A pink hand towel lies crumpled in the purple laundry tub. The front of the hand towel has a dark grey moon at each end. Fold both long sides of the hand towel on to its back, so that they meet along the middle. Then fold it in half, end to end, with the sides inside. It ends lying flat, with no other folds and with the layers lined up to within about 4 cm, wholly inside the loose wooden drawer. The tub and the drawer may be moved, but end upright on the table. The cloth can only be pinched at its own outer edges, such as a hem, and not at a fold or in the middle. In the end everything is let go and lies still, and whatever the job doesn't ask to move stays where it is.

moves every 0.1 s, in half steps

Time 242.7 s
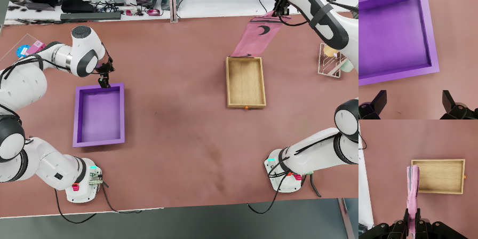C571 R594691428498599513498513401012e631646305 L411759394500600500510500599085e369642294

R509578416496504495490
R510584419498504495490
R509588421
R512578429500504496490
R513580427
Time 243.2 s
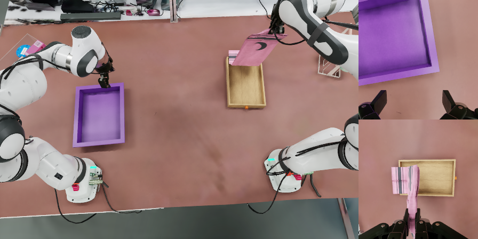C571 R594705417499600509498509400012e635646297 L411759394500600500510500599085e369642294

R512582429
R512584432502502496490
R511588426
R512588424
R512584424503504495490
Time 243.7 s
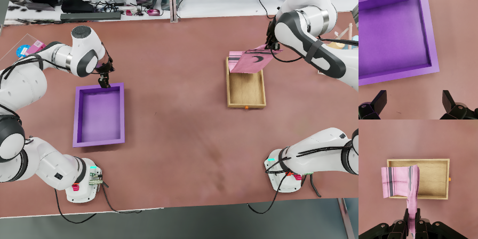C571 R593719408498600507499507400012e638646290 L411759394500600500510500599085e369642294

R513580418503504495490
R513578414505504496490
R515572415505502496490
R515570410506502497490
R516570408506502497490
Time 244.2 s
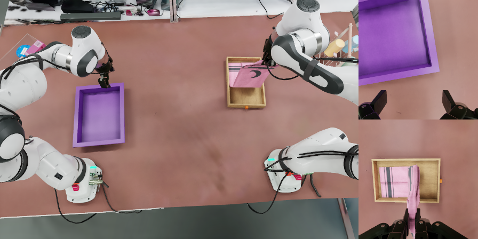C571 R593732397499600505499505400012e642648282 L411759394500600500510500599085e369642294

R515568410506504497490
R516562404507504495490
R515558399509504496490
R514550400509502496490
R515536394511502497490
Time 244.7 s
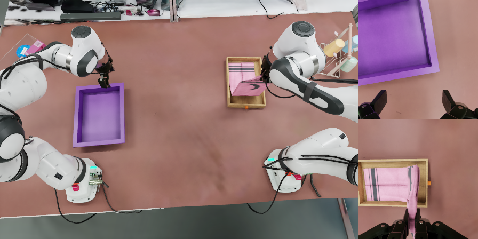C571 R593741382500600506499506400012e646651271 L411759394500600500510500599085e369642294

R516524392513502498490
R514514396513504501490
R514510416511504501490
R512510420508504502490
R509512425
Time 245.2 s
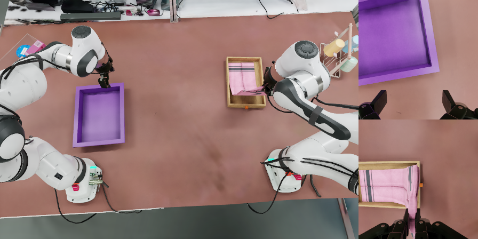C571 R594741370501599512498512401012e652659257 L411759394500600500510500599085e369642294

R505514428
R501514432502502501490
R500514438
R497514443
R498516446
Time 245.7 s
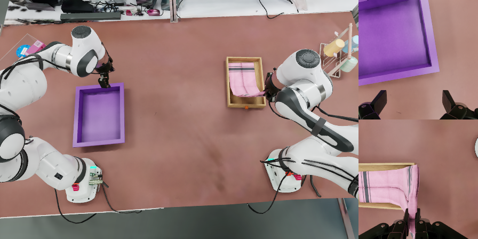C571 R594741364502599513499513401012e655663251 L411759394500600500510500599085e369642294

R498516449500504504490
R498516449
R499516452
R499516456
R501516462
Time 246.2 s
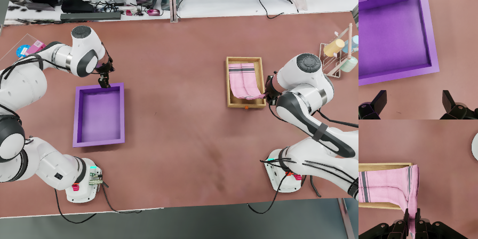C571 R594741361502599514498514401012e657666248 L411759394500600500510500599085e369642294

R500516466
R499516468
R498516470
R498516470
R498512474
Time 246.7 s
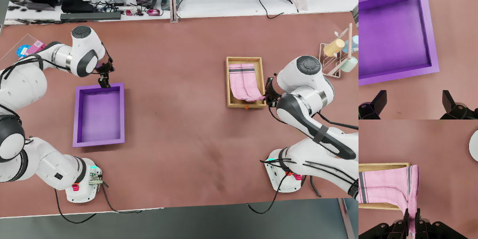C571 R594742359502599513497513401012e658668247 L411759394500600500510500599085e369642294

R499506481
R500502491
hold
hold
hold
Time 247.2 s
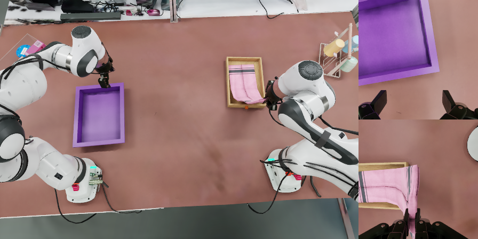C571 R594743356501599514497514401012e661671245 L411759394500600500510500599085e369642294

hold
hold
hold
hold
hold
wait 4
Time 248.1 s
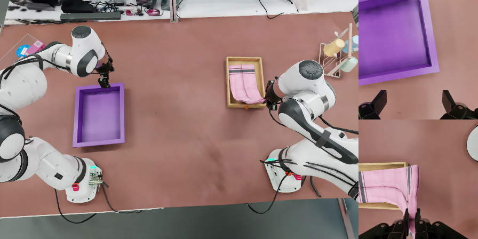C571 R594743356500599513497513401012e661671245 L411759394500600500510500599085e369642294

R498498504
R498496504
R498496504
hold
hold
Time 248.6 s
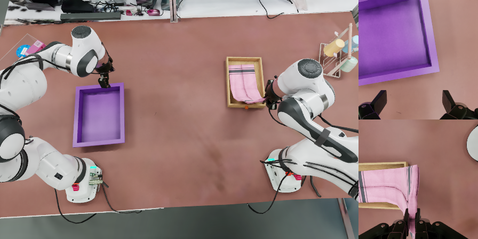C571 R594743357501599513497513401012e660669246 L411759394500600500510500599085e369642294

hold
hold
R501504528497498501490
R501506557493498501490
R500508582488498500490
R502512601485500499490
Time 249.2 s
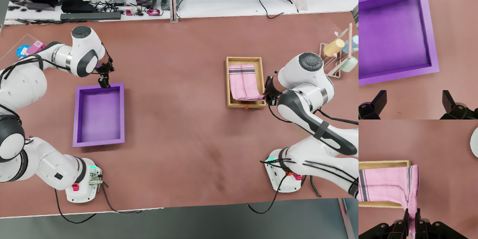C571 R594743363498599510497510401012e657664251 L411759394500600500510500599085e369642294

R500516612481500497490
R498516611482498495490
R498516613482498495490
R497514610482498495490
R497510606483498498490
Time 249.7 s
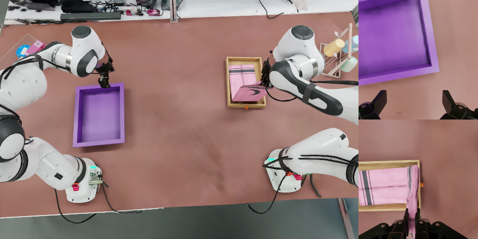C571 R594745381499600499496499400012e644650274 L411759394500600500510500599085e369642294

R497512606485496499490
R496512603482496499490
R495512596482498499490
R496522591479498500490
R495532588477498501490
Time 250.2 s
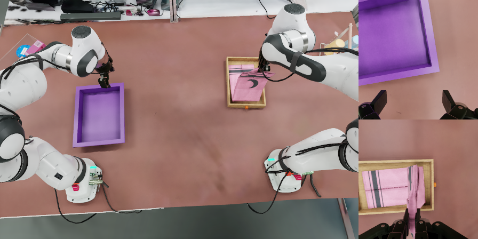C571 R594749400500599489496489401012e634646297 L411759394500600500510500599085e369642294

R496538582477498501490
R497546580477498501490
R497550580477496501490
R496550578477496501490
R496556573477498501490
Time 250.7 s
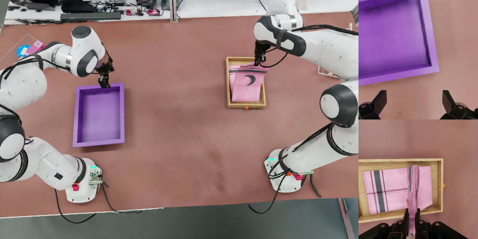C571 R594759414499597476496476403012e625650320 L411759394500600500510500599085e369642294

R497560572477498501490
R497562567478498502490
R498566563478498502490
R497568560478498502490
R497566555478498502490
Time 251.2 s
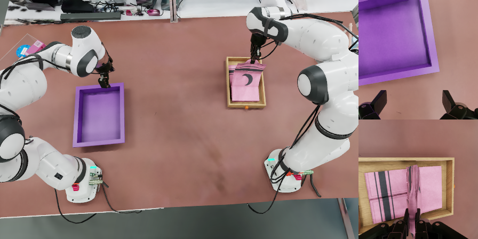C571 R595773425499593463496463407012e618661341 L411759394500600500510500599085e369642294

R497568555478498502490
R495570554478498502490
R494560549481498501490
R493562546483498502490
R491562545482498504490
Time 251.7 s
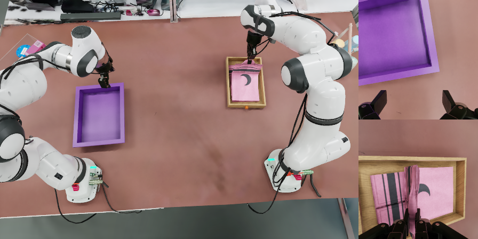C571 R595787434500588452496452412012e614677358 L411759394500600500510500599085e369642294

R491564545480498503490
R493568546479498505490
R493548537486500504490
R492534527492500502490
R492514514496500503518
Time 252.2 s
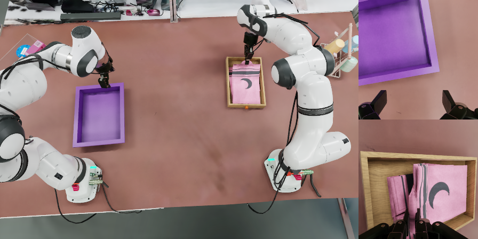C571 R595798439499583444497444417012e614694368 L411759394500600500510500599085e369642294

R490494506498498504518
R490490506501500503518
R492490502501500503508
R496490500
R498492499
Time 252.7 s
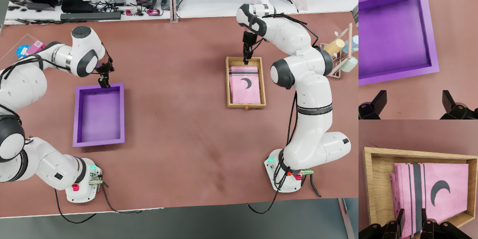C571 R594798440499583444498444417030e614696369 L411759394500600500510500599085e369642294

R499494497
R501494498
R499496497
R499496497
R499498497
R499474513
R502450530
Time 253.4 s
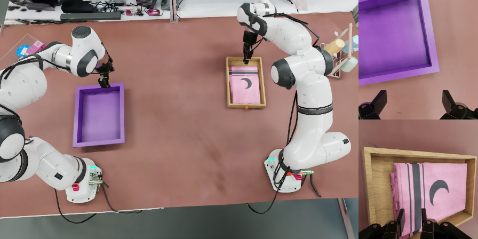C571 R594796440498583444498444417030e614695369 L411759394500600500510500599085e369642294

R503426540503500499500
R504418548507500499500
R503412540520502497521
R502408530531502497521
R501396514540502494537
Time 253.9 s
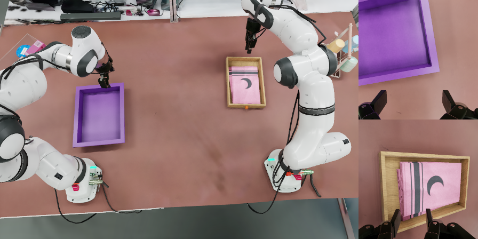C571 R593779449496588452500452412048e616691367 L411759394500600500510500599085e369642294

R504384500545502493523
R512380486546502491534
R520382477545502488523
R524426472532500488517
R524468472520500488505
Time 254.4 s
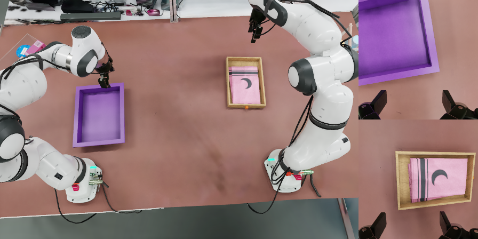C571 R591756450495597475499475403085e617669351 L411759394500600500510500599085e369642294

R524504481510500490500
R523522495506502489500
R524524502506500489500
R520518504506500489500
R514510503505500491500
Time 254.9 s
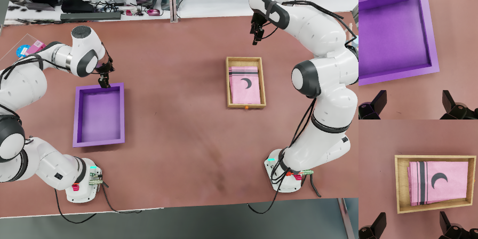C571 R594757448497597478498478403085e617665347 L411759394500600500510500599085e369642294

R508502502504500493500
R504496500
R503494499
R502494496
R502496496
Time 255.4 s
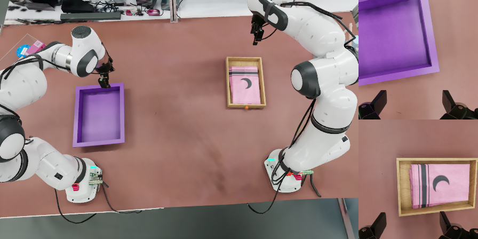C571 R594757449500598479498479402085e617665346 L411759394500600500510500599085e369642294

hold
hold
hold
hold
hold
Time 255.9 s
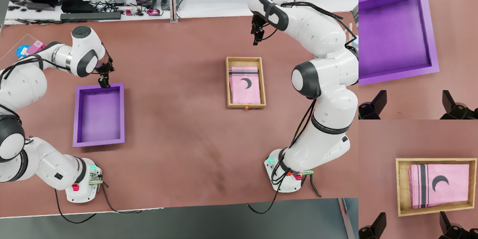C571 R595757448500598479497479402085e617664346 L411759394500600500510500599085e369642294

hold
hold
hold
hold
hold
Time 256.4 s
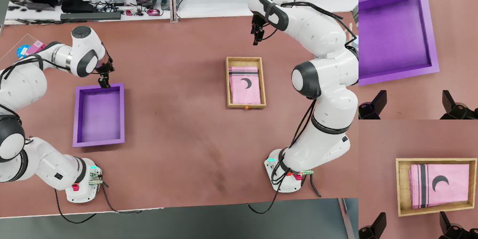C571 R595757448500598479497479402085e617664346 L411759394500600500510500599085e369642294

hold
hold
hold
hold
hold
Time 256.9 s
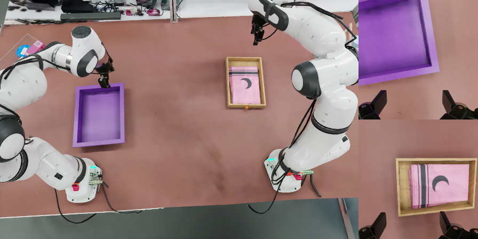C571 R595757448500598479497479402085e617664346 L411759394500600500510500599085e369642294

done
